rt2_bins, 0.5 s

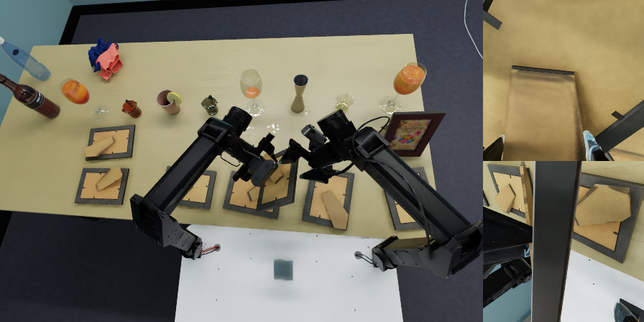R 222 -22 197, -11 72 -69, -26 -69 -68, 86. L 236 41 160, -20 -63 -75, -66 65 -37, 55. Camera -14 11 943, 33 14 -93, 5 -99 -13

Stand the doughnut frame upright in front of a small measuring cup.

0 128 128 128 127 129 128 172 128 128 128 128 128 128 214
